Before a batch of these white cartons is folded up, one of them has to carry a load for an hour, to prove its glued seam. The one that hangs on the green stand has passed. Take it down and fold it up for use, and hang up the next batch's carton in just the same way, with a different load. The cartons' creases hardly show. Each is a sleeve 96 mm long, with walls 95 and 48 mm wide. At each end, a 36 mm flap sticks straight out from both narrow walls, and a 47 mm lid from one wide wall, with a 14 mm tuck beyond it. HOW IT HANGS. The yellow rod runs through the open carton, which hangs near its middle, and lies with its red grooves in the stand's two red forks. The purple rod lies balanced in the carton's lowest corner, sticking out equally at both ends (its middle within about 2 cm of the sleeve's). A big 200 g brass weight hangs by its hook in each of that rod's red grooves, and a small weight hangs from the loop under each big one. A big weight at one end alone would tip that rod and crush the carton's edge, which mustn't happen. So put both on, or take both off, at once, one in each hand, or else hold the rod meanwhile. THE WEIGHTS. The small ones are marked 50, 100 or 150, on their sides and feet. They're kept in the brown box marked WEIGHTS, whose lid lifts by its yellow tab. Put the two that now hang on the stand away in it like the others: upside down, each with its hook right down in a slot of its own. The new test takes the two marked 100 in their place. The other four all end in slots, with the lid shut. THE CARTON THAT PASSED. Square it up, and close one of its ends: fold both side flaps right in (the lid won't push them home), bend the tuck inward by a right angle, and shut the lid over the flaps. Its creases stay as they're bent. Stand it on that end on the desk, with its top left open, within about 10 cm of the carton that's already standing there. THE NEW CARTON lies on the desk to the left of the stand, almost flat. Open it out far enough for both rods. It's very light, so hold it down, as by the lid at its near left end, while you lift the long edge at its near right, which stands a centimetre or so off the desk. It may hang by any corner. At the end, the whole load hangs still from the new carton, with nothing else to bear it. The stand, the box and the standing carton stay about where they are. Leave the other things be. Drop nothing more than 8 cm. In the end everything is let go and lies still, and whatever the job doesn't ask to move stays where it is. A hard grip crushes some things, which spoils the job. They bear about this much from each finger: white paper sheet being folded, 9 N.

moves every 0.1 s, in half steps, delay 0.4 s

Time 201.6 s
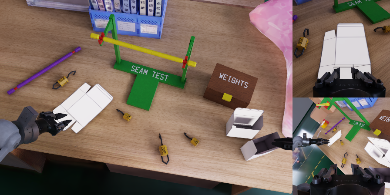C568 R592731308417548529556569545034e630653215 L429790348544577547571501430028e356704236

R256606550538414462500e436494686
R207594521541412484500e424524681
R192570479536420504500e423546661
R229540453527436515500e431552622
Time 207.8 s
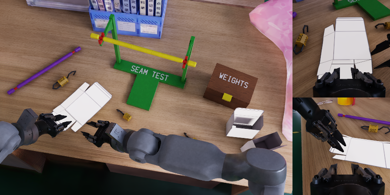C568 R443789338428558539548501588034e579722283 L428793348545576547571501430028e356704236

R500480508 L498504498
R514478497 L498504498
R524480491 L496504498
R516488493e518476505 L496504498
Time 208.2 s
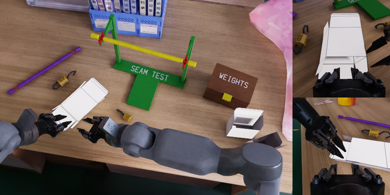C568 R440786340430561537547501588034e577719285 L428793348545576547571501430028e356704236

R506494498e506480508 L498504498
L498504498
L496504498
L496504498
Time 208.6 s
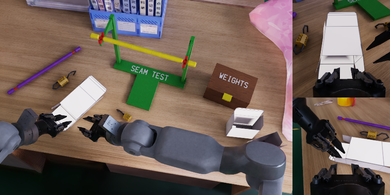C568 R442783340430561537548501588034e578717286 L428793348545576547571501430028e356704236

L498504498
L498504498
L496504498
L496504498
L498504498
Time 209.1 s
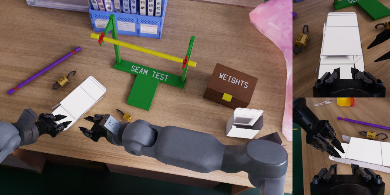C568 R443783340430561537548500588034e579716286 L428793348545576547571501430028e356704236

L498504498
L496504498
L496504498
L496504498502500500500e502504492
L494504500510500501500e505512476
L490502503522500505500e510520455
L486496501533500508500e514526433
L484486497541498510500e521528417
L491468488544500508500e527524404
L497450478544502508500e532518398
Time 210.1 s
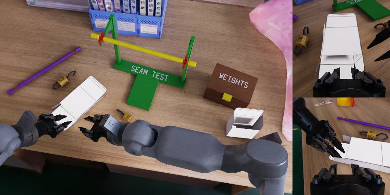C568 R442782340430561537548501588034e579715286 L428793348545572553570508429028e358706230

L494436472545502510500e538510396
L498430464545504511500e542500399
L502430460539504512500e541494410
L504438462531504508500e538490424
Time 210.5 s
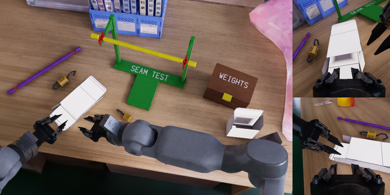C568 R442782340430561537548501588034e579715286 L424786348539555574568536437028e363711213

L506448470524504507500e531490442
L503470480514502505500e520492465
L501486490e509496485
L500494498
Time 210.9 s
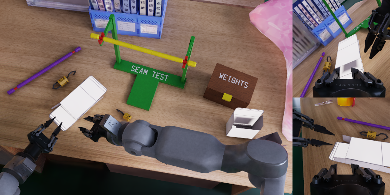C568 R442782340430561537548501588034e579715286 L424772341538534586562559448028e370711196

hold
hold
hold
L498502502502500502500e498502504
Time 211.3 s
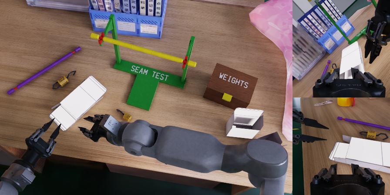C568 R442782340430561537548501588034e579715286 L424768338538530587560563452028e373710190

L489512515507502510500e489504519
L480528531515504521500e474506544
L473536546524508531500e464508564
L477540547528514536500e460504580
L479538547532520540500e459498590
L488534539534526540500e459492596
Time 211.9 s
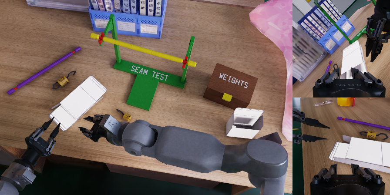C568 R442782340430561537548501588034e579715286 L423769342537527589554571456028e370710195

L492530529532532540500e465486596
L495526516530536538500e469478592
L494522506528536534500e477476585
L492522496522532529500e482476571
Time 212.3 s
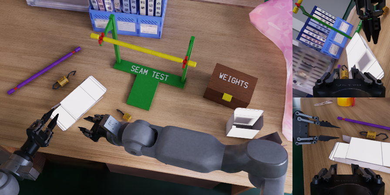C568 R442782340430561537548501588034e579715286 L421774351545515588525592471028e363710212

L490520493513524521500e489478553
L490514495507514514500e494486532
L492508498502506506500e499496512
L496502500
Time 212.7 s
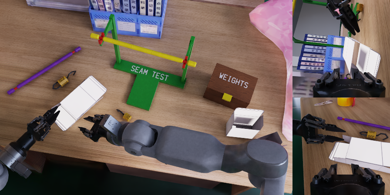C568 R442782340430561537548501588034e579715286 L423777352564511576496599489028e357706228

hold
hold
hold
hold
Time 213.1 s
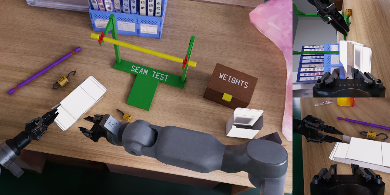C568 R442782340430561537548501588034e579715286 L422778351568513572490599492028e357705233

L507504512e504514500
L528508532e514542501
L547508549e522562505
L545502544e521552509
L521498521e510524505
L506502504
L502504498
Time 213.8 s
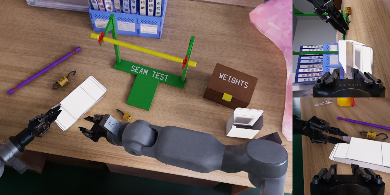C568 R442782340430561537548501588034e579715286 L427780357568513572489599492028e358709234

hold
hold
hold
L500494500500500500495
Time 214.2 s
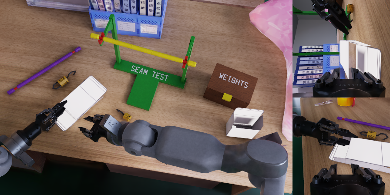C568 R442782340430561537548501588034e579715286 L429780359568512572490599493028e360714234

L500488500500500500495
L500488500500500498494
L502494502500500498494
L502498500500500500494
L500498500500500500494
L500496500500500500494
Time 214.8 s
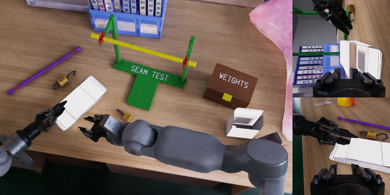C568 R442782340430561537548501588034e579715286 L429778359568512572490599492023e360713234

L500496502500500500494
L500498502500500500494
L500498500500500500495
L500498500500500500495
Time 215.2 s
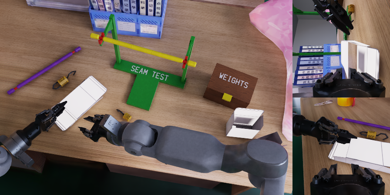C568 R442782340430561537548501588034e579715286 L429778359568513572490599492015e359713234

L500500500500500500495
L500500500500500500495
hold
hold
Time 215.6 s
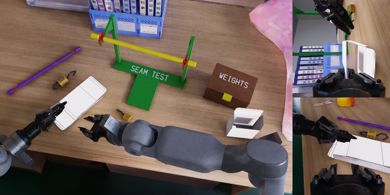C568 R442782340430561537548501588034e579715286 L429778359568513572490599492006e359713234

hold
R513490509504498500500e512490499 L500500500500500500507
R548464529514496495500e538464498
R595426555527492488500e572426494
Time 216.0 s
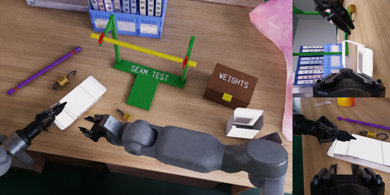C568 R442782340430561537548501588034e581714286 L429778359568513572490599492002e359713234

R632384569537488484500e599392482
R658352569543488478500e614368464
R667328555549488475500e619358437
R664314531549488473500e613358413
R653316507546490471500e600372394
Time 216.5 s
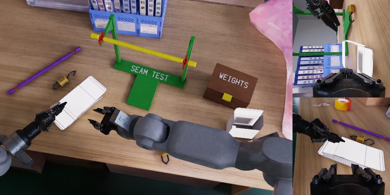C568 R459769349432559543542483589034e592701283 L429778359568513572490599492002e359713234

R634328490542492472500e582394387
R607356476537494476500e564422392
R579392474527498482500e545448411
R545438479515498489500e525472445
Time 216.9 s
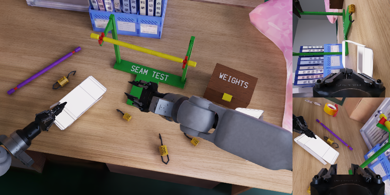C568 R493733357439555558527446580034e613677269 L429778359568513572490599492002e359713234

R516476491508498496500e509488477
R504498498
R500502498
hold
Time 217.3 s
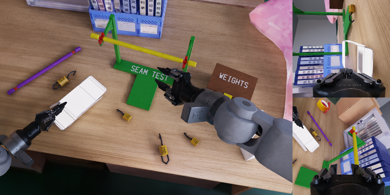C568 R510711353445550567517428568034e623664252 L429778359568513572490599492002e359713234

hold
hold
R555508521498512492500e505492484
R657522551491532482500e517484453
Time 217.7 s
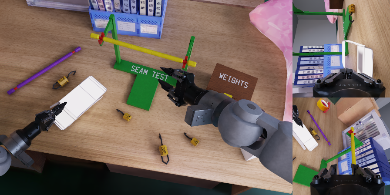C568 R510711352444550567516428567034e625662248 L429778359568513572490599492002e359713234

R685522554489538483500e521486443
R608508532496522492500e512494467
R524500507
hold
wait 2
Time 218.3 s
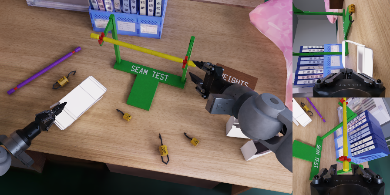C568 R537714360463558573522429567034e627660243 L429778359568513572490599492002e359713234

hold
R494508508e495500512
R481520527e488502535
R478526531e484504543
R485518517e491504525
R496504506
hold
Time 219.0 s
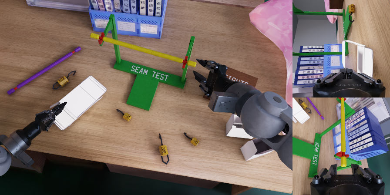C568 R535715362463557573522429567034e627660244 L429778359568513572490599492002e359713234

hold
hold
R498500500500500500466
R498502500500500500466
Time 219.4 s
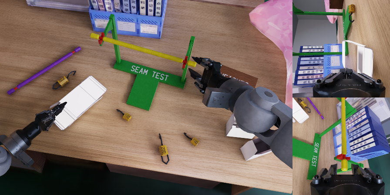C568 R534717364463558573522429567034e625660248 L429778359568513572490599492002e359713234

R498502500500500500478
R498500500500500500486
R500500500500500500486
R500500500500500500486
hold
